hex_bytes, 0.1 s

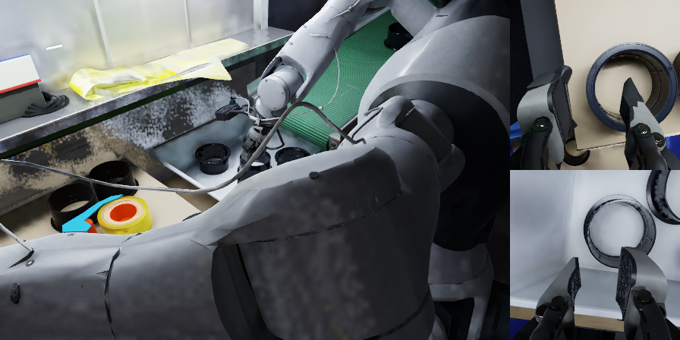R -18 565 844, -34 91 22, 55 0 84, 31. L -334 479 302, -37 77 52, 77 -7 64, 39. Camera 746, 0 59 81, 100 0 0

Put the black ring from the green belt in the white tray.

done
